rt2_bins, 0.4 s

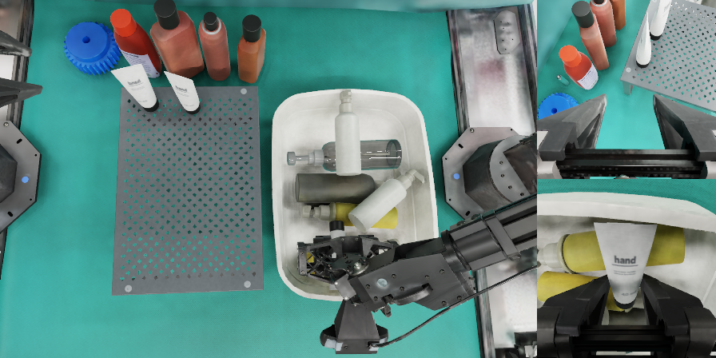R -125 -160 56, 21 -7 -98, -2 100 -7, 28. L 81 261 278, 26 -68 -68, -93 -36 0, 46. Camera -127 -8 691, 18 -5 -98, 0 -100 5

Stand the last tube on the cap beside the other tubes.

0 137 131 168 126 137 118 254 128 128 128 128 128 128 74
